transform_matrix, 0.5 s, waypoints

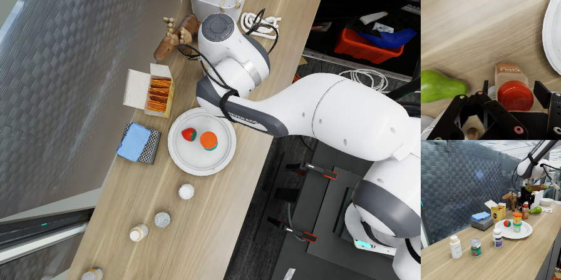R 606 -219 71, -2 0 -100, 39 92 0, 71. Camera 502 80 1040, 6 -12 -99, -93 -38 -1
matrix: -0.919 0.393 -0.021 0.606 0.393 0.919 0.004 -0.219 0.021 -0.005 -1.000 0.071; gripper: 0.071

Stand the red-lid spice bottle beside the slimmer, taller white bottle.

matrix: -0.919 0.393 -0.013 0.606 0.393 0.919 0.004 -0.220 0.014 -0.001 -1.000 0.068
